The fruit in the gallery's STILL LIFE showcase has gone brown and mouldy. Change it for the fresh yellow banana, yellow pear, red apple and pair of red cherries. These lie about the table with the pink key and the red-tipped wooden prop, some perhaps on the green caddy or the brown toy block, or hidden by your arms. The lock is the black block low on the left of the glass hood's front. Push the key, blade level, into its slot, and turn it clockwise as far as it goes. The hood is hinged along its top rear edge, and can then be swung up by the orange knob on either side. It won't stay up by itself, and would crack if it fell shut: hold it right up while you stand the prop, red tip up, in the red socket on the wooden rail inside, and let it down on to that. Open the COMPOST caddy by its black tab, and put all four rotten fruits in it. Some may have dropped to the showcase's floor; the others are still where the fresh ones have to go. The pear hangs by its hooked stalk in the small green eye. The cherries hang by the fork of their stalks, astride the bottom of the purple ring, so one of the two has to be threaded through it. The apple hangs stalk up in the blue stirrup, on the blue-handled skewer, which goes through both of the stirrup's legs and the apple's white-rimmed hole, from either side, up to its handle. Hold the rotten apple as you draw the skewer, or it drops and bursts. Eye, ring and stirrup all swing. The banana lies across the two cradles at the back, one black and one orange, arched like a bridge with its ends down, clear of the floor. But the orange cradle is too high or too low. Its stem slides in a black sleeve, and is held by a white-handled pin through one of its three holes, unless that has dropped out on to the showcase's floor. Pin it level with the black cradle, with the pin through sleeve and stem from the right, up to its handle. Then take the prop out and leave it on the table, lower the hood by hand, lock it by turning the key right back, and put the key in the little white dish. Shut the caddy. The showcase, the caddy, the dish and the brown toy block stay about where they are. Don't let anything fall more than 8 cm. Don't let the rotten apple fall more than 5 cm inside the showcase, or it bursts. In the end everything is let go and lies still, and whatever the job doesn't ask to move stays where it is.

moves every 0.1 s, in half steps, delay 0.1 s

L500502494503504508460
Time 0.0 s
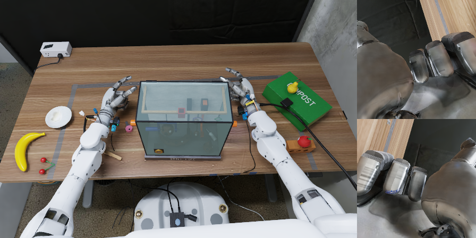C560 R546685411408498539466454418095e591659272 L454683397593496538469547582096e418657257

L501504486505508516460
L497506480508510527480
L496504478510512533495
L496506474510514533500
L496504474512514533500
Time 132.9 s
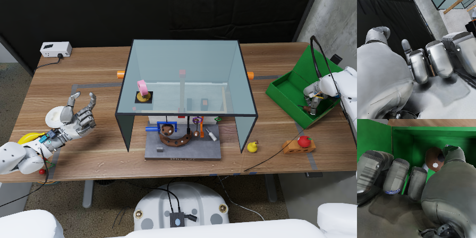C560 R645707384550579464476473407037e618627285 L419657367545417533579554529030e387612268

hold
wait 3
R500500500500500500524
R500500500500500500524
R500500500500500500519
hold
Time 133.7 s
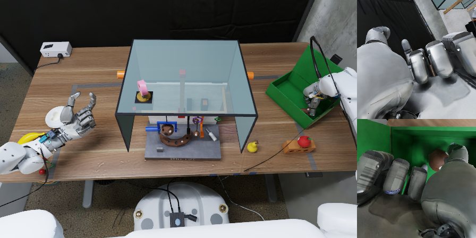C560 R645708384550579464476473407054e618627285 L419657367545417533579554529030e387612268

hold
hold
hold
hold
hold
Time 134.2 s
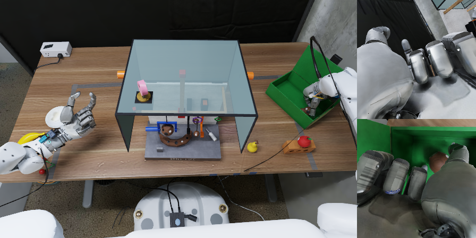C560 R645708384550579464476473407056e618627285 L419657367545417533579554529030e387612268

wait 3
R500476500
R500450500
R502418502
R502402502
R479422490501508510500
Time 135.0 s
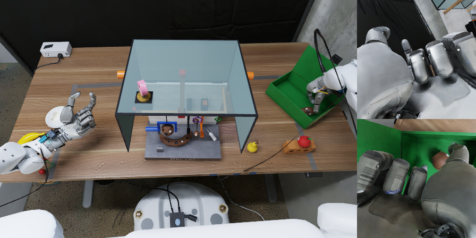C560 R644695383549579463476472407056e620624284 L419657367545417533579554529030e387612268

R456452475501514520500
R470484476497510514500
R470496472497510516500
R452496465496516524500
R468496474497510516500
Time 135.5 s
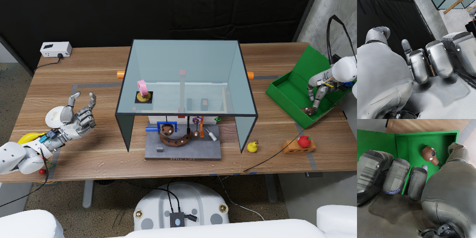C560 R635688379532585459471467410056e623622280 L419657367545417533579554529030e387612268

R472498476497510514500e516484479
R464496473499512516500e518480477
R470496472497510512500
R481502481497506508500
R483500485497506508500
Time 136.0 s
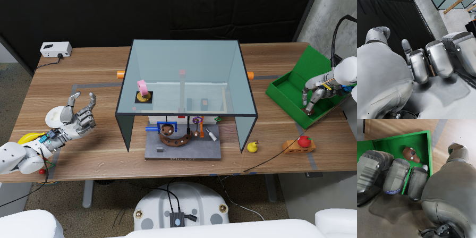C560 R626687373516588455467462414056e626621275 L419657367545417533579554529030e387612268

R481498485497506508500e511484489
R483498485497506508500e511482489
R491500485498504506500
R489500489500504506500
R489498491500504504500
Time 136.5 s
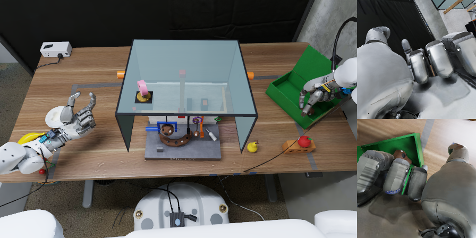C560 R622687370508588453466458416056e627619274 L419657367545417533579554529030e387612268

R489498491500504504500
R489500489498504506500
R495500492e506486496
R498500496e506484498
hold
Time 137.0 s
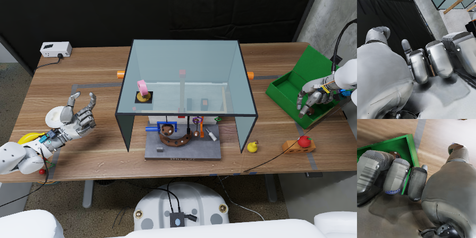C560 R619686368503588452465456417056e628619272 L419657367545417533579554529030e387612268

hold
hold
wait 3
R492500499502500502500e500500496
R470502498503504512500e503504490
R444504494504508522500e503508482
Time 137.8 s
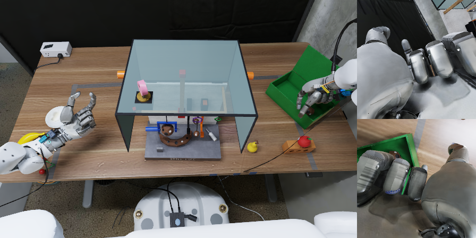C560 R618686368501588453465456417056e628618271 L419657367545417533579554529030e387612268

R424504491504512530500e504512474
R407502481503516538500e504514466
R400498473501520544500e505516458
R401494461497522546500e505514452
R405492451493526546500e506510448
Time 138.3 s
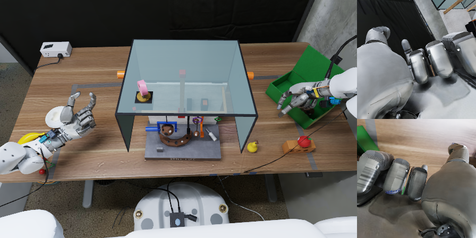C560 R593683365460583460470447421056e630620263 L419657367545417533579554529030e387612268

R414492442487528543500e508506444
R427496433483526539500e508502444
R437496429480524533500e506500446
R447500426476522526500e506496450
R455500429476518522500e505494456
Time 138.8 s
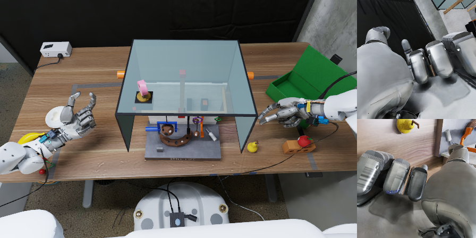C560 R573680350427558463474427437056e631621251 L419657367545417533579554529030e387612268

R466500435479514517500e505492462
R478502448483510511500e504492470
R486502469492506505500e501494480
R495504486e501498490
R500502494
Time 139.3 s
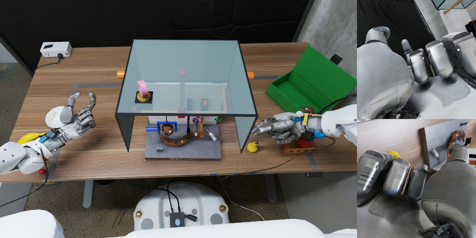C560 R568680341420547463476418448056e632619245 L419657367545417533579554529030e387612268

hold
hold
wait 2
R483496491497506508500
R465494482495510516500
R450494472494514522500
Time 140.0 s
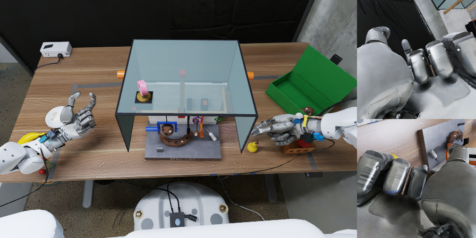C560 R566679339417543465478417450056e631621243 L419657367545417533579554529030e387612268

R442492470492518526500
R460494477495512518500
R459492479497512518500
R446488476494518522500
R458494477495512518500
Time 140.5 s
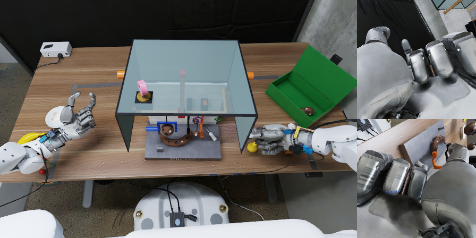C560 R552677332406523477488410457056e625632233 L419657367545417533579554529030e387612268

R455492485495512518500
R443488486492520524500
R453490487495512518500
R456490501497510516500e475526486
R453488513497514518500e471528490
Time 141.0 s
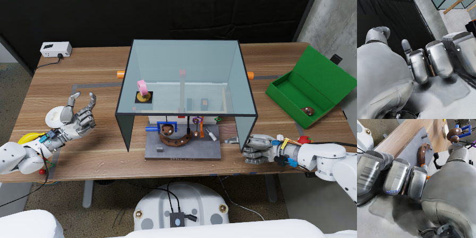C560 R541675330401508488497408462056e616643226 L419657367545417533579554529030e387612268

R447488506497512520500
R459490513497510516500
R469492516497508512500
R475492516499506508500
R481494513499506508500e496504504
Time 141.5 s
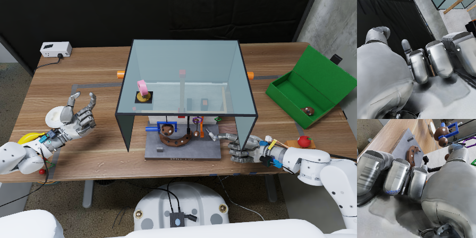C560 R532673333400496497505407464056e610649225 L419657367545417533579554529030e387612268

R483496511499504508500e502500504
R487502507498502504500
R487502507498504504500
R487496509500504504500
R487496507500502506500
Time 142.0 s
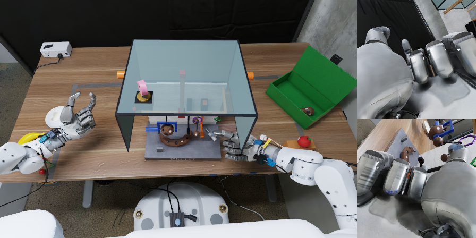C560 R528672335400491500508407465056e608650225 L419657367545417533579554529030e387612268

R492496505
R498500504
hold
hold
hold
R480496501500502500478
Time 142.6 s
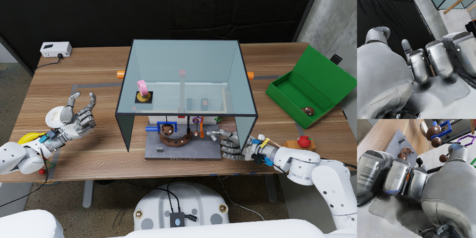C560 R527672335401489500510407465056e607652226 L419657367545417533579554529030e387612268

R462496499500502500478
R462494495500498500494
R470494498
R476494502
R476496500e499502508
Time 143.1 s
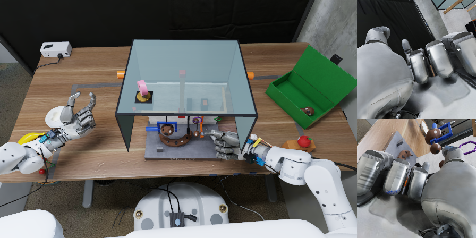C560 R521671336400490501509407465035e604654227 L419657367545417533579554529030e387612268

R482498499e506498504
R484498497
R484498499
R484496499
R484496499
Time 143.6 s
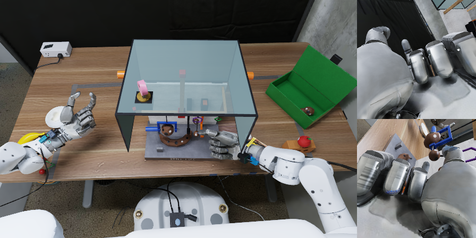C560 R516671336401490501509407465035e604655229 L419657367545417533579554529030e387612268

R486498499
R492500499
hold
hold
hold
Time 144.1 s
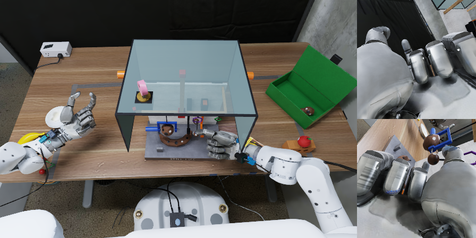C560 R515671336401490501509407465035e603655229 L419657367545417533579554529030e387612268

R500500500500500500465
R500500500500500500465
R500500500500500500485
R500500500500500500485
R500500500500500500485
